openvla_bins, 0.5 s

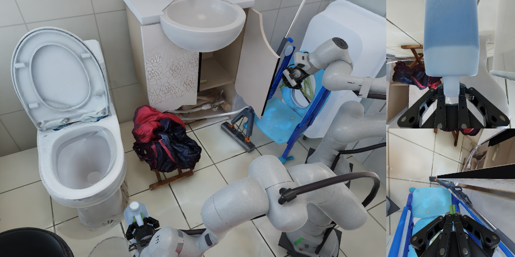R 455 -219 1362, -42 37 83, -54 -83 10, 0. L -230 381 1126, -39 -28 88, -90 29 -32, 28. Camera 1295, 4 -70 -72

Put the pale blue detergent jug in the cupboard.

128 128 128 128 128 128 0 137 104 109 127 128 126 0
